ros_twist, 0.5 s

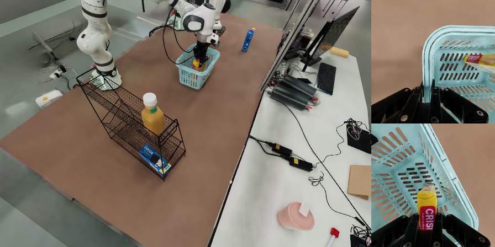R 517 -195 173, -3 0 -100, 88 -47 -3, 28. L 483 16 164, 0 -9 -100, 2 -100 9, 19. Camera 860 -1146 865, -22 54 -81, 88 47 7

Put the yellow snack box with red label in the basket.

right_twist: {linear: {x: -0.006, y: 0.007, z: 0.010}, angular: {x: 0.00, y: 0.00, z: -0.01}}
right_gripper: {position: 0.050}
left_twist: {linear: {x: 0.000, y: 0.000, z: 0.000}, angular: {x: 0.00, y: 0.00, z: 0.00}}
left_gripper: {position: 0.000}
